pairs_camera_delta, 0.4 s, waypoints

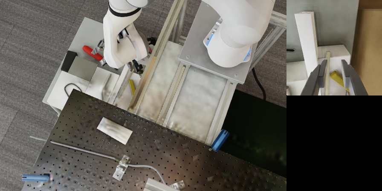R -44 -129 1665, 11 49 87, 91 30 -28, 25. Camera 1659, 0 -28 -96

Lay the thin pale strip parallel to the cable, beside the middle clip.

position x=-3 y=+3 z=+13 rotation rx=+0.2 ry=-0.4 rz=+0.2 grip=-1
